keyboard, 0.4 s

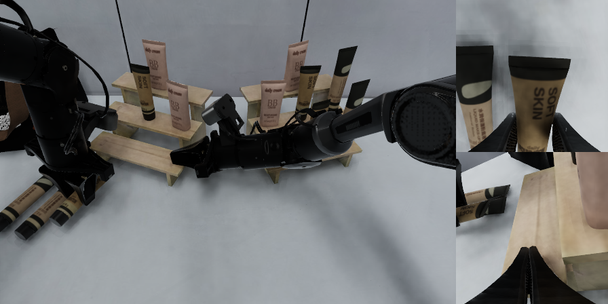R -85 384 405, -94 29 16, 25 31 92, 0. L -234 392 326, -5 99 -10, 93 1 -37, 27. Camera 439, 1 68 74, 100 -1 0

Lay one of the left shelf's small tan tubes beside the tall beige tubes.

L> a1 f21 s1 k1 x7
